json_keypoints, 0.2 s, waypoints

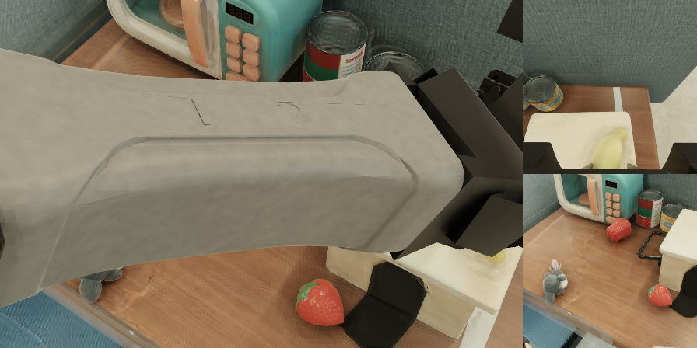R 372 -180 130, 75 1 -67, 1 -100 0, 33. Camera 28 -185 597, 47 31 -83, 55 -84 0
{"arm": {"points": [282.3, -181.0, 209.7, 371.6, -153.1, 129.9, 372.2, -206.6, 129.8]}}

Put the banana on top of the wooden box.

{"arm": {"points": [281.8, -179.0, 206.6, 370.5, -142.2, 126.8, 371.7, -211.4, 126.2]}}
